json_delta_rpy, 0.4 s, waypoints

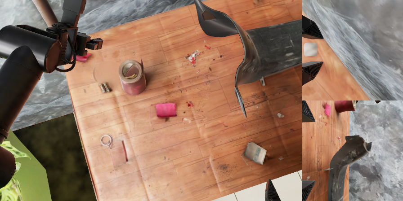R 271 -332 158, 93 27 -26, 28 -96 1, 103. L 689 181 22, 50 -18 -85, -34 -94 0, 46. Camera 208 -6 944, 29 0 -96, -1 -100 0

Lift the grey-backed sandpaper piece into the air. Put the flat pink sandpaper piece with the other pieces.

{"left": {"position": {"x": -8.9, "y": 1.6, "z": 47.0}, "rotation": {"roll": -0.1, "pitch": 0.0, "yaw": 0.0}, "grip": 0.46}}
